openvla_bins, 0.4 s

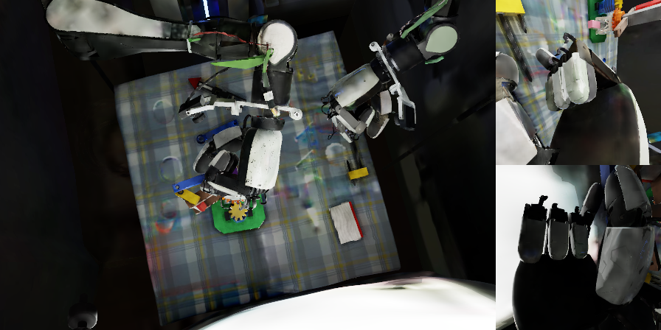R -70 18 858, -47 30 83, -24 -95 20, 10, tips 40 91 69, 40 55 75, 22 77 8, 37 76 -6, 51 75 -20. L 224 -62 1079, 7 44 90, -97 24 -5, 25, tips 45 -95 68, 42 -42 69, 27 -70 9, 41 -69 -5, 55 -66 -17. Camera 1104, 0 -20 -98

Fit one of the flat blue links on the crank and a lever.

128 129 130 129 128 128 0 128 128 128 128 128 128 128 128 128 128 128 128 128 128 128 128 128 128 128 128 128 83 128 128 128 128 128 128 128 128 128 128 128 128 128 128 128
